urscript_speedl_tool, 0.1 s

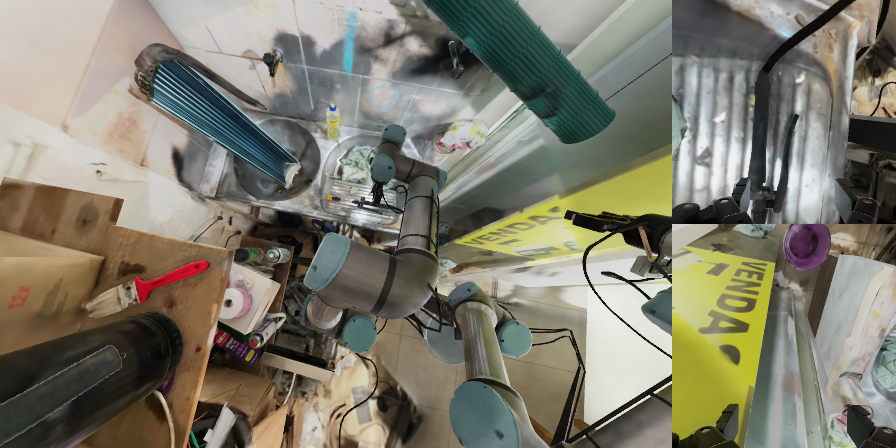R 644 566 110, 1 89 46, -100 -1 4, 88. L 155 915 249, -9 89 -45, -9 -46 -88, 72. Camera 975, -1 99 15, 100 1 0

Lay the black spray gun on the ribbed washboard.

speedl(in_tool([0.000, 0.000, 0.000, 0.00, 0.00, 0.00]), a=5) # right
rq_move(0) # right
speedl(in_tool([-0.002, 0.007, -0.019, 0.00, 0.00, 0.00]), a=5) # left
rq_move(45) # left
